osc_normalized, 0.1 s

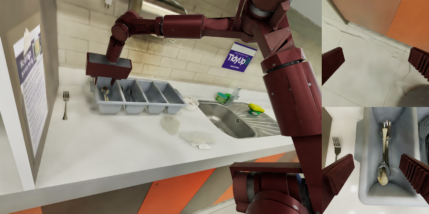R 767 -401 148, 48 -20 -85, -39 -92 0, 64. L 484 390 -438, 53 -1 -85, -3 -100 0, 92. Base. Head -49 40. Camera 205 -34 491, 45 -73 -51, -70 -65 30

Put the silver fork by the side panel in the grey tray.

[-0.018, 0.167, -0.022, -0.018, -0.048, 0.009, -0.35, 0.000, 0.000, 0.000, 0.000, 0.000, 0.000, -1.00, 0.000, 0.000, 0.000, 0.000, 0.000]
